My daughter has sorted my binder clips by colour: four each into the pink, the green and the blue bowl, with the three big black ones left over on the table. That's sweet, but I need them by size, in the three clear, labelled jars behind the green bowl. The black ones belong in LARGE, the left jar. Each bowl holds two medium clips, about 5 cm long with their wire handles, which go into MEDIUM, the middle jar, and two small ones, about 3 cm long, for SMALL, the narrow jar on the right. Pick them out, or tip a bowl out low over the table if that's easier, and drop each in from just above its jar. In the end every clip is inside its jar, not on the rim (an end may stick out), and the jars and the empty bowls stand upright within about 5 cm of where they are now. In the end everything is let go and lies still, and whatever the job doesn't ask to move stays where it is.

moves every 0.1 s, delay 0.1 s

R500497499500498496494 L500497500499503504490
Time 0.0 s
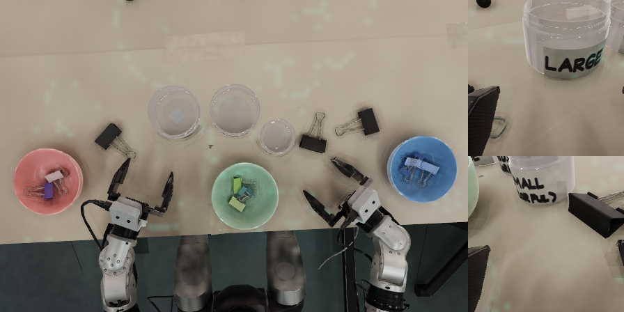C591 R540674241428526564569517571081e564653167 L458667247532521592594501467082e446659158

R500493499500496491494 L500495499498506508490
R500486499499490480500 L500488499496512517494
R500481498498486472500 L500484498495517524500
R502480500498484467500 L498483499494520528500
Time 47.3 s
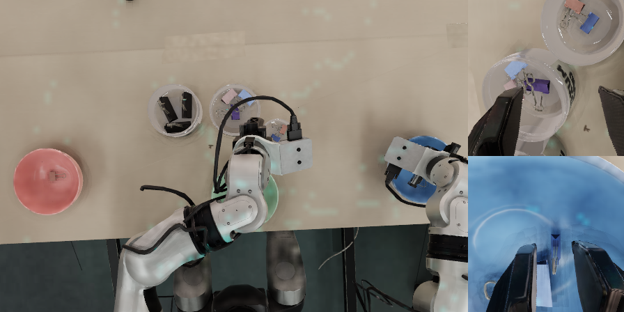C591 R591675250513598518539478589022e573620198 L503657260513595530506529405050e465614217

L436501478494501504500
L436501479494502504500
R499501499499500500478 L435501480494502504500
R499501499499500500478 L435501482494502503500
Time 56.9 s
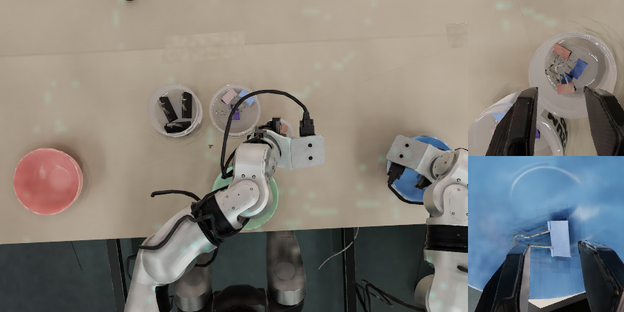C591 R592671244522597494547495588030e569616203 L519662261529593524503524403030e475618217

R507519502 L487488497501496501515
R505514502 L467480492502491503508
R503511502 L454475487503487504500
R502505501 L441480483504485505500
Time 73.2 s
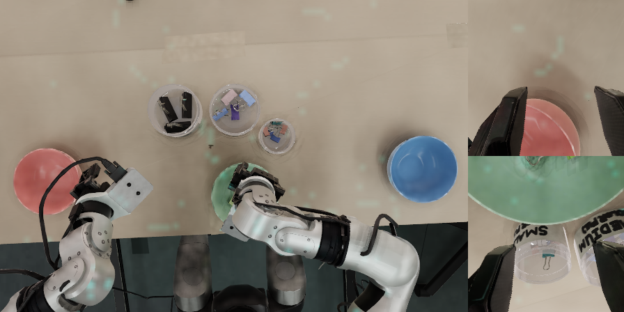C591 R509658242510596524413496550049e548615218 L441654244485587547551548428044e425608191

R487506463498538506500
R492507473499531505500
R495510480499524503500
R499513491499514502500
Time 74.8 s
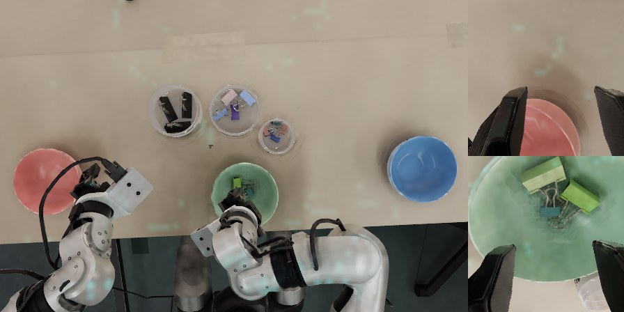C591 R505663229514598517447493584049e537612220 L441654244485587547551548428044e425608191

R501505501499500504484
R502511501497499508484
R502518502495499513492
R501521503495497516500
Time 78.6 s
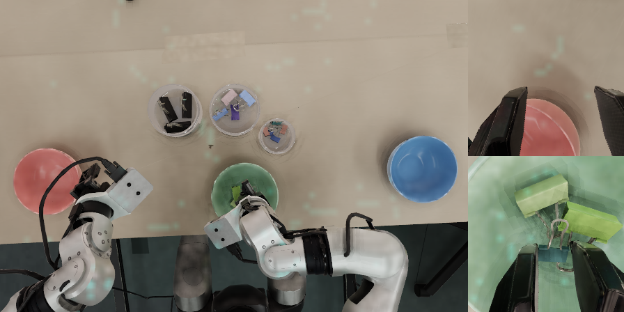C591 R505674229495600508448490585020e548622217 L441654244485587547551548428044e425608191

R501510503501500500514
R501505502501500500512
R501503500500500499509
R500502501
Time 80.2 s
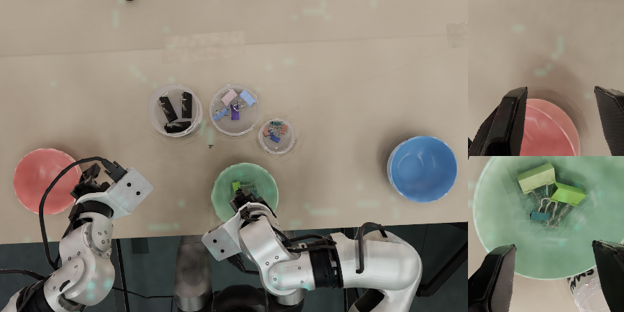C591 R505659229497599511442490581049e547611218 L441654244485587547551548428044e425608191

R487500491494473489500
R487503491494473488500
R491507494496479491500
R495509498498485493500e487491501
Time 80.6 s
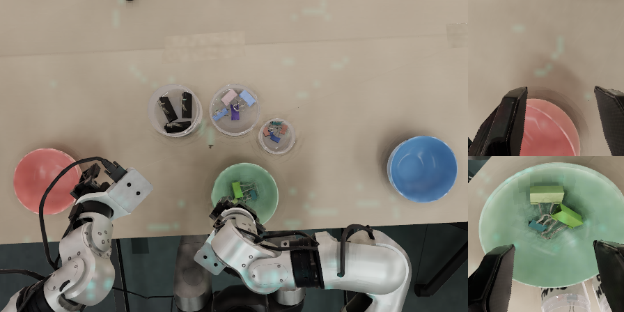C591 R501659226507600506419502558050e541606219 L441654244485587547551548428044e425608191

R499512500499493496500e492492500
R501514499498498498500
R502511499
R501505500
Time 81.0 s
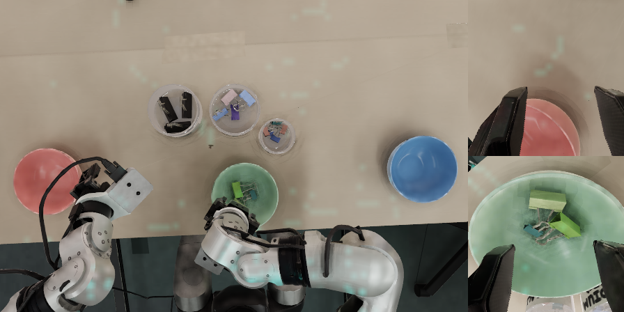C591 R500662226511599507413506550050e538605219 L441654244485587547551548428044e425608191

R501502499
hold
hold
hold
hold
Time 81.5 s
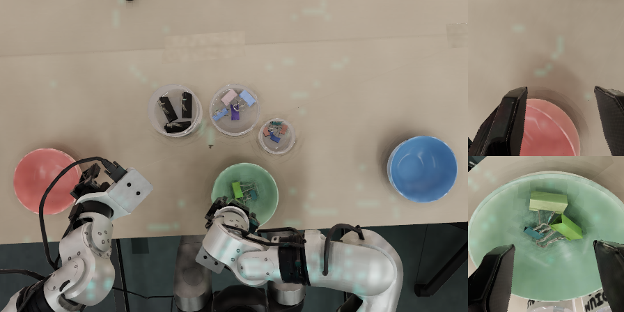C591 R500663226511599507414506550050e538605219 L441654244485587547551548428044e425608191

hold
hold
hold
R500501503499505500490
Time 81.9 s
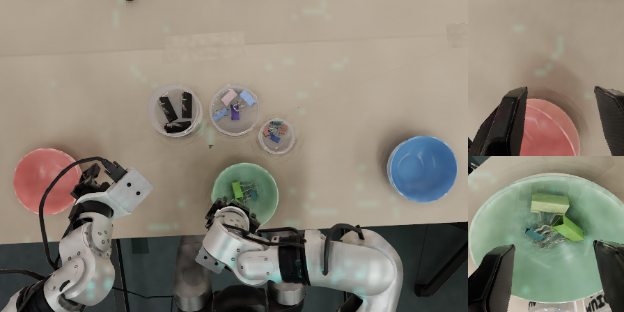C591 R500663226511599506414506550050e538605219 L441654244485587547551548428044e425608191

R499501506499510500490
R498501514497522501495
R497501519496532502500
R498504519495539502500
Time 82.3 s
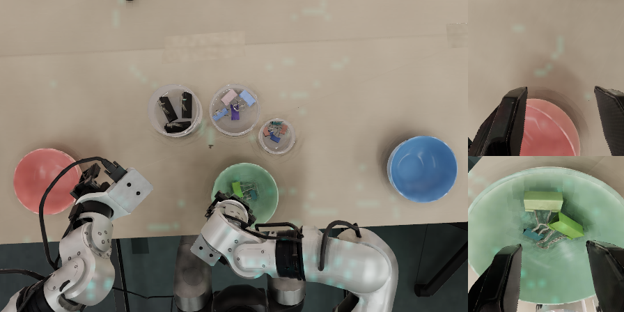C591 R500664229511599500426508567040e536607219 L441654244485587547551548428044e425608191

R498507515495541501500
R499510509496537501500
R500512504497533501500
R501512501499522501500
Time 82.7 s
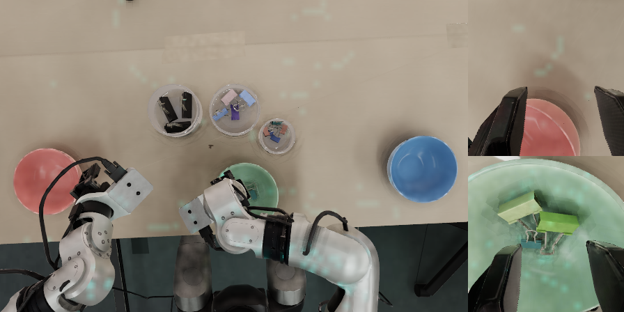C591 R499668232508599489463513592040e533612220 L441654244485587547551548428044e425608191

R500512500499513501500
R500514500500505501500
R500516500
R499512501e498504500
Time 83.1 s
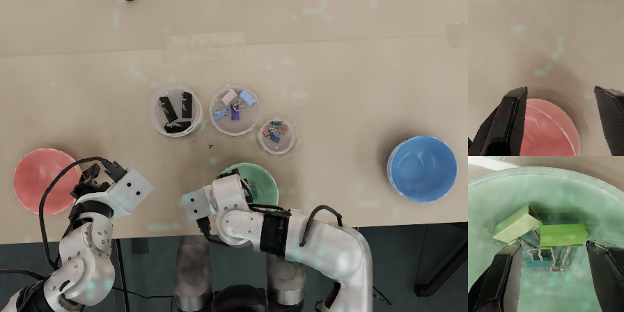C591 R500673232506599487473514595040e533616220 L441654244485587547551548428044e425608191

R499510500e497502500
R500507497
R500506496
hold
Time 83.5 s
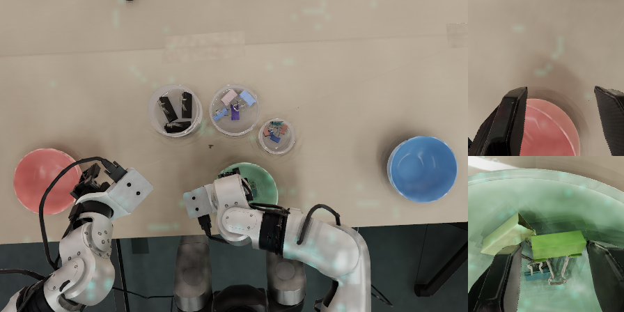C591 R500676232506599488474513596040e532617220 L441654244485587547551548428044e425608191

hold
R500500499500500499460
R500500499500500499460
R500491500500500500468
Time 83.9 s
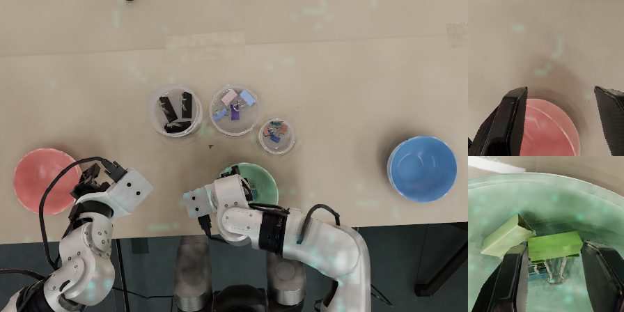C591 R500676232506599489474513596032e532616220 L441654244485587547551548428044e425608191

R500481501500499500468
R503466501500499500468
R506457501
R506464500
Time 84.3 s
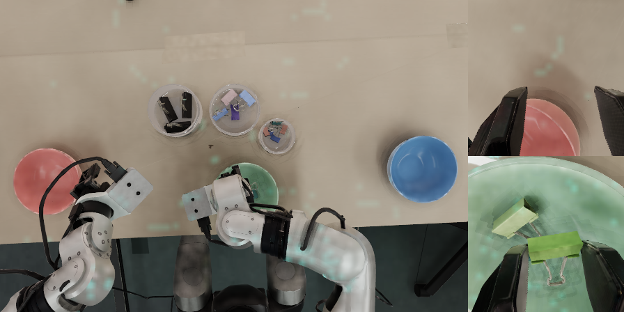C591 R501666233507599489473512595032e533611220 L441654244485587547551548428044e425608191

R504475498
R502487499
R500493500
R499497501
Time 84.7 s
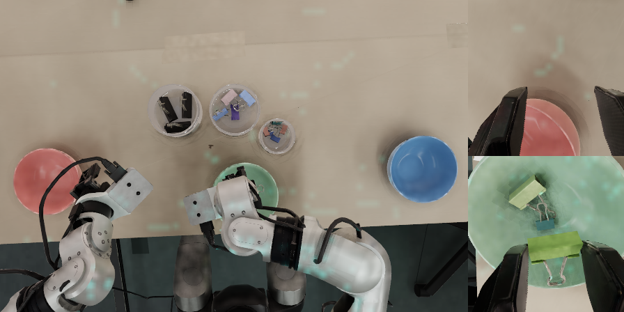C591 R502661232507599488473514595032e535606219 L441654244485587547551548428044e425608191

R499497501
R499497501
R499497501
R499497501
R500498501
hold
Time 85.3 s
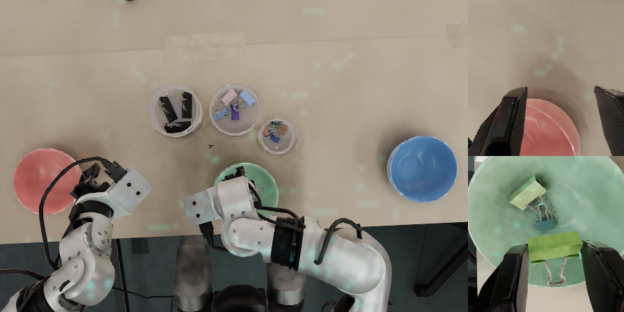C591 R502660232506599488473513595032e535606219 L441654244485587547551548428044e425608191

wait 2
R499499509504500502490
R498499517507500504490
R496498538515499510490
R494498555520498514490
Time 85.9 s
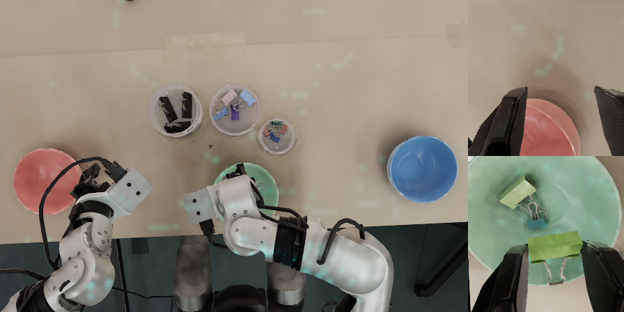C591 R501660236503600493472507596032e536606219 L441654244485587547551548428044e425608191

R493499567525497517490
R491499571527496518490
R492501564525497516490
R493502555522498514490
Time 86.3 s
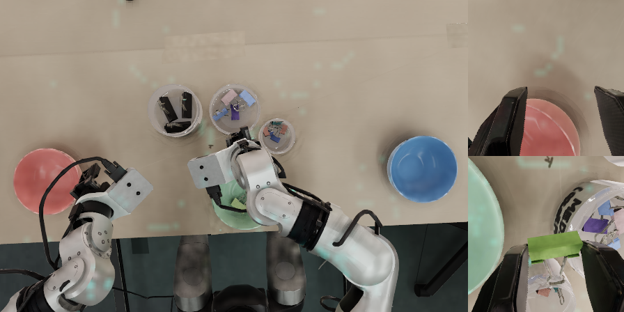C591 R498661260480595523472472592032e540612220 L441654244485587547551548428044e425608191

R494502538515498510490
R496502525511498507490
R497500513506499503490
R498500505503499501490
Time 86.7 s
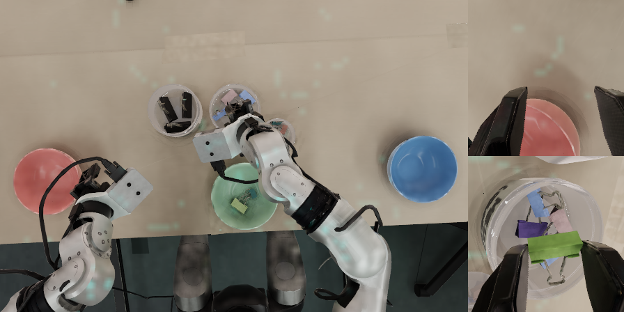C591 R497662270471589535474458587032e540616220 L441654244485587547551548428044e425608191

R499499502
R499499501
hold
hold
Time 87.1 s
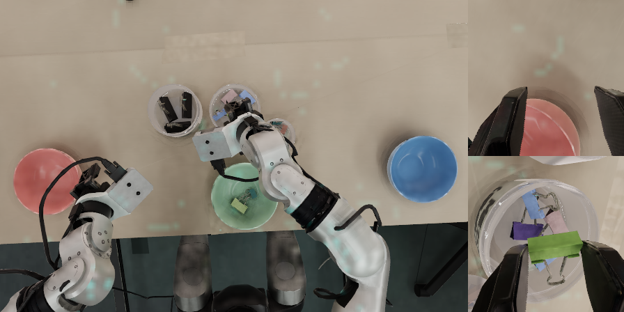C591 R497662271470588536474456586032e540616220 L441654244485587547551548428044e425608191

hold
hold
R500500501500500500515
R500500500500500500515
R500500501500500500512
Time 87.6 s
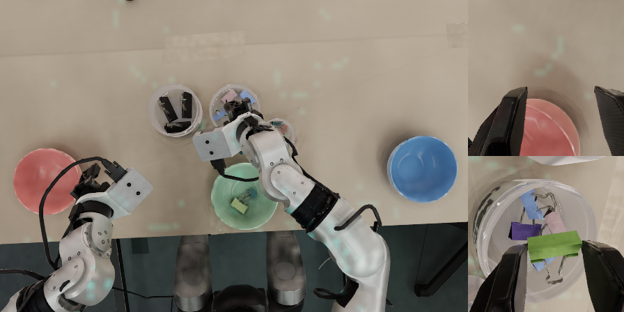C591 R497662271470588536474456586044e540617220 L441654244485587547551548428044e425608191

hold
hold
hold
hold
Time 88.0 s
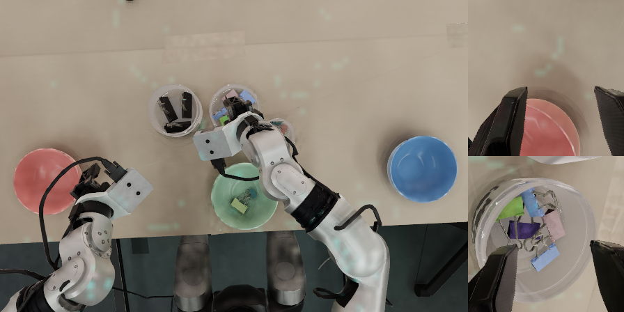C591 R497662271470588536474456586045e540616220 L441654244485587547551548428044e425608191

R501496490496500497500
R503493480492499495500
R508491455483497488500
R512492435475495483500
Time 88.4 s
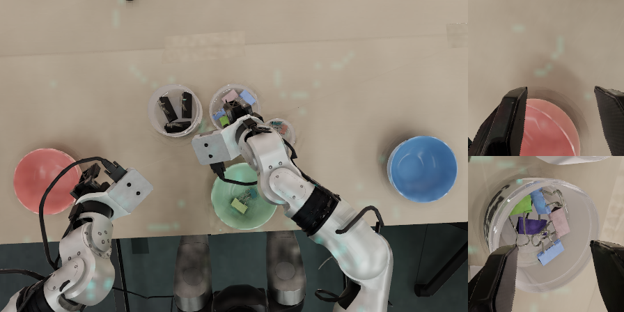C591 R498659265475593529470465589045e540613219 L441654244485587547551548428044e425608191

R514497423472494480500
R516504420471495479500
R515509434475497483500
R512511448480498486500
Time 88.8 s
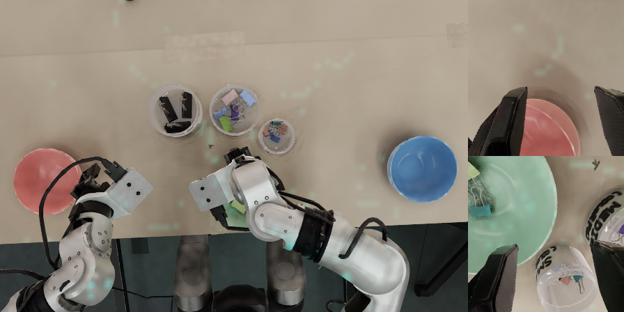C591 R503658240498600498458501591045e541606219 L441654244485587547551548428044e425608191

R508514470488499492500
R504516484494500496500
R503512494
R502507496
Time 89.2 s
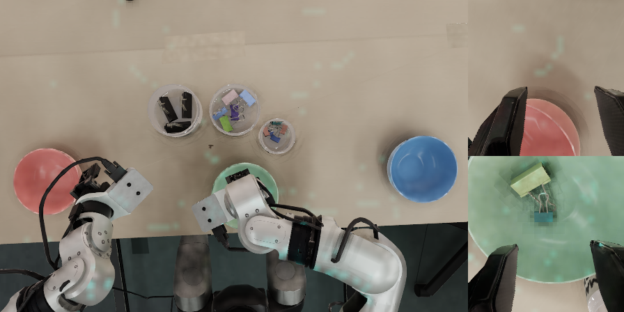C591 R505662233505599488458513590045e540606219 L441654244485587547551548428044e425608191

R501503497
R501502498
R501502498
R501502498
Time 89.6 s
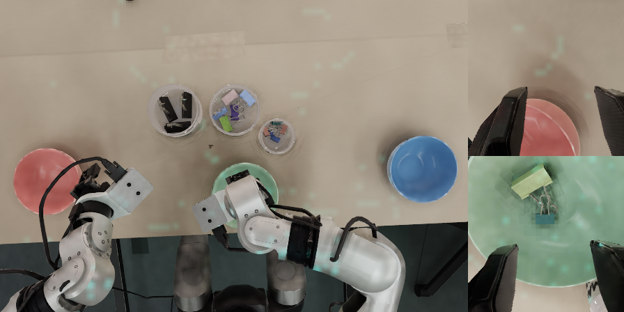C591 R505662232505599488458513590045e540607219 L441654244485587547551548428044e425608191

R501502498
R501501499
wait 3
R503506499499500504484
R506512499497500508484
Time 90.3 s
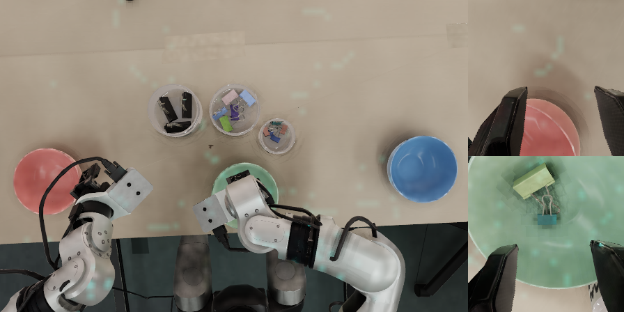C591 R506663232505599487459514590038e542609219 L441654244485587547551548428044e425608191

R507519499496500513491
R506521499496499517500
R502519498497498513500
R497514499500498507500
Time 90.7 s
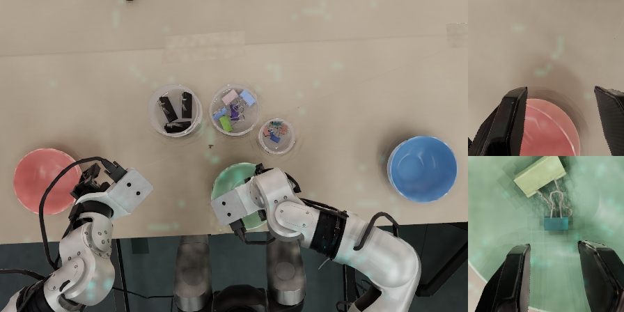C591 R510672231489597480459514590030e549615217 L441654244485587547551548428044e425608191

R494513499501498503500
R496514499
R497512499
R498509500
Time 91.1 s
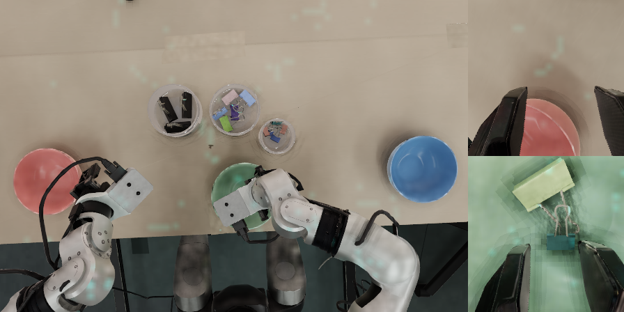C591 R508677230487597480457513590030e550618217 L441654244485587547551548428044e425608191

R499504501
R499502502
R500501501501499500470
R500501500500499500470
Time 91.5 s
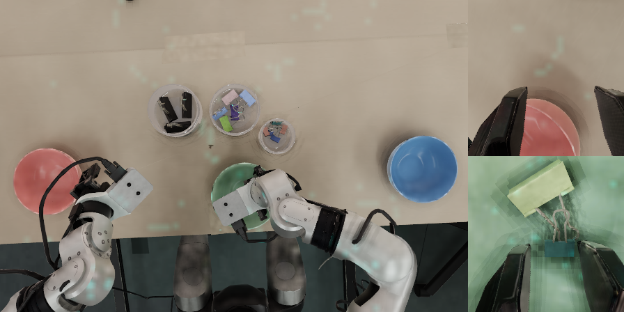C591 R508678230487597481458511590017e550618217 L441654244485587547551548428044e425608191

R501490501500499500483
R502480503500500500483
R500463507500500500483
R497452507
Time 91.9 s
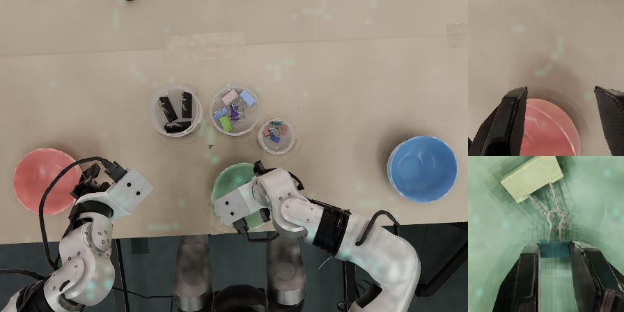C591 R509672232488598482457512590017e550615217 L441654244485587547551548428044e425608191

R496460506
R498472504
R499486502
R499492502
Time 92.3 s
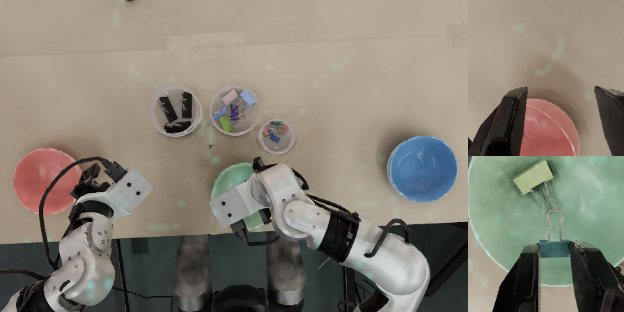C591 R508661233488597481457512589017e550610217 L441654244485587547551548428044e425608191

R499496502
R499497502
R498497502
R498497502
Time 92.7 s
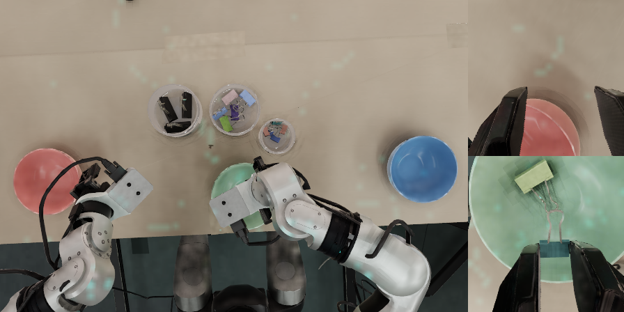C591 R508661233488597480457513589017e550609217 L441654244485587547551548428044e425608191

R499497501
hold
hold
hold
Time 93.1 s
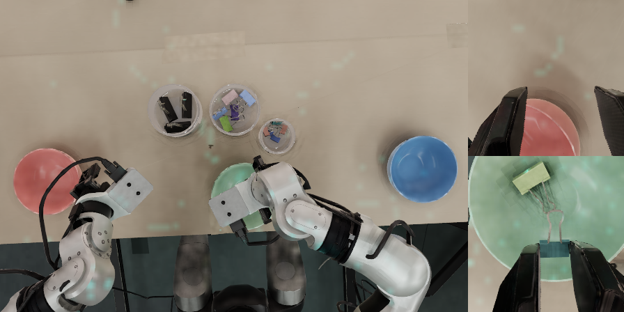C591 R508660234487597481457512590017e550609217 L441654244485587547551548428044e425608191

hold
R505499509504498498490
R510498518508496496490
R523499540518491492490
R533500557525487488490
R534505560527485487490
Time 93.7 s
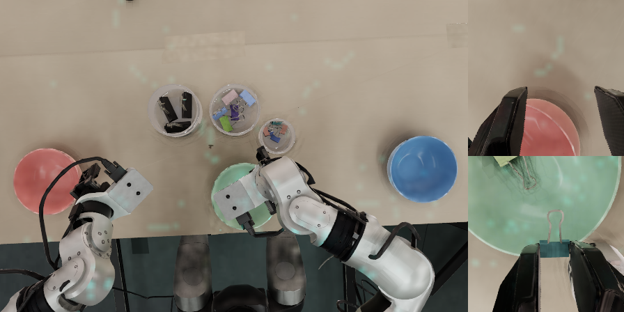C591 R512659242493599493451503587017e550608217 L441654244485587547551548428044e425608191

R531509555526486487490
R524510539519490491490
R518509527512494493490
R510505514506497496490
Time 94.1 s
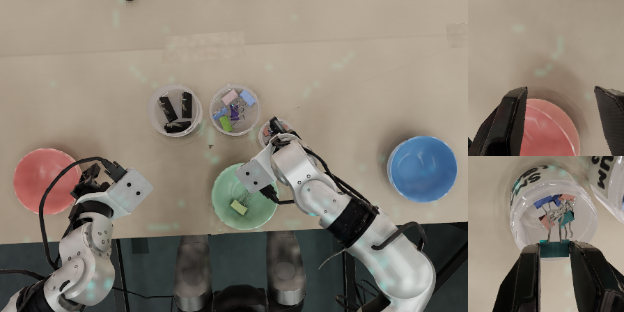C591 R521662260503598522437485576017e550608217 L441654244485587547551548428044e425608191

R505503507503499498490
R502502502
R502502501
R503502501
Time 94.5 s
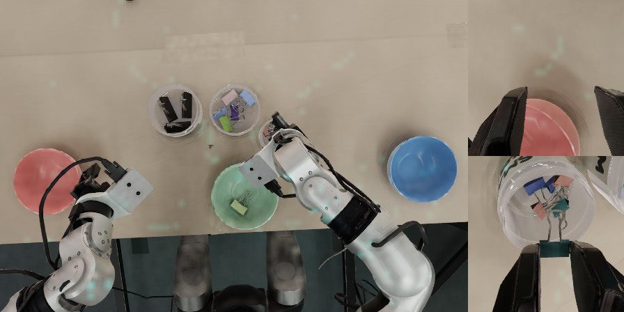C591 R521662261504597524436484575017e551609217 L441654244485587547551548428044e425608191

R503502501
R502502500
hold
hold
hold
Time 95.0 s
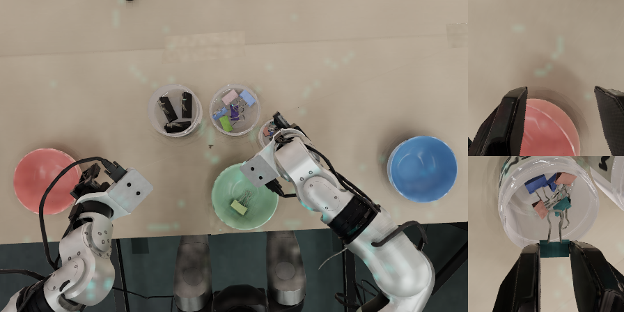C591 R522662262505597524436484575017e551609217 L441654244485587547551548428044e425608191

hold
R500500500500500500515
R500500500500500500515
R500500500500500500511
hold
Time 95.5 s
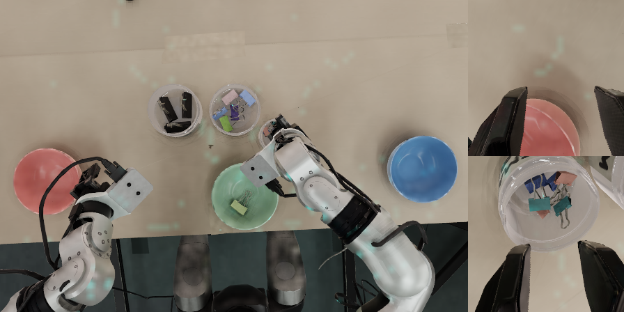C591 R522662262505597524436484575030e551609217 L441654244485587547551548428044e425608191

hold
hold
hold
R495496492498498500519
